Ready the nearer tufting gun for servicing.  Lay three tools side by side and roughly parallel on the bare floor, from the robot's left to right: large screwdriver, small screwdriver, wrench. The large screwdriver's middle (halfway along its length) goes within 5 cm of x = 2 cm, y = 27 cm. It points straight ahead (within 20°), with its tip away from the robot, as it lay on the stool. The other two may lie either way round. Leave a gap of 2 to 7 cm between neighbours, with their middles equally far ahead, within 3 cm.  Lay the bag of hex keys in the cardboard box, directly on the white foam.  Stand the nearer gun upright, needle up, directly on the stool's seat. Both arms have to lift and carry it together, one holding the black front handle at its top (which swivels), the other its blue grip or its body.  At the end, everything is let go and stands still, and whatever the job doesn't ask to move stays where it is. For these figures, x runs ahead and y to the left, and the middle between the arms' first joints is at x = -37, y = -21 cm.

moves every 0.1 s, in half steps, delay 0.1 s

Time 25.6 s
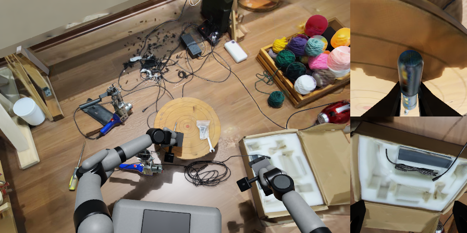C565 R587753299522597509463500593089e585657218 L496793357504594535401499515017e428711294

L500498500500500500484
L500470500
L500442500
L504396496
L505366492502498500490
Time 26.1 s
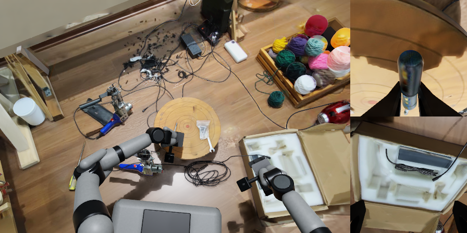C565 R587753299522597509463500593089e585657218 L497788355505594533401499515017e426708294

L503352488
L495352486
L473364468504496502490e446440483
L458372453504494502490e433440470
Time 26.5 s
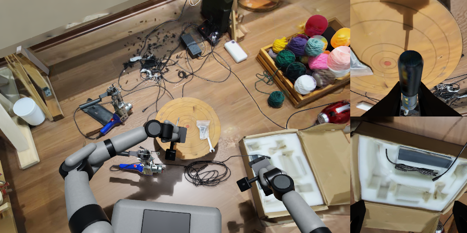C565 R587753299522597509463500593089e585657218 L498764351505594532401500516017e420697294

L430402436502494502490
L409424425502494502490
L387446427502494502490
L378460430500494502490
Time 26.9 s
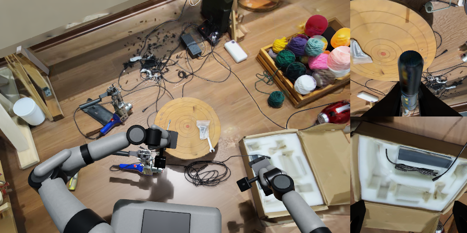C565 R587753299522597509463500593089e585657218 L486742337505594534401501514017e403683283

L365480443500494502490
L362488454
L355506468500496504490
L355516474500494504490
